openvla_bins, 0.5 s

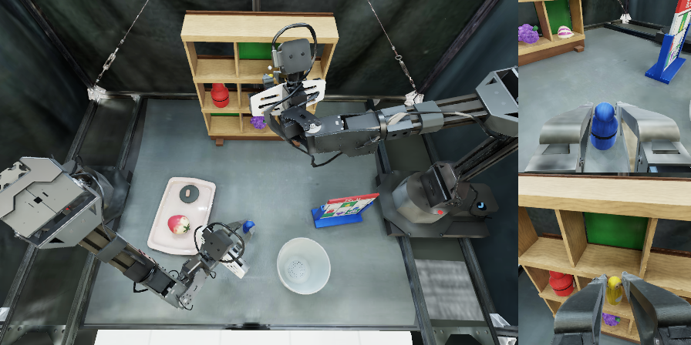R 27 -212 558, -30 -71 63, 95 -27 16, 13. L -30 140 665, 64 -52 57, 75 60 -29, 21. Camera 723, 2 -46 -89

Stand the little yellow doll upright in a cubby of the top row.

120 109 139 128 128 128 29 128 128 128 128 128 128 0
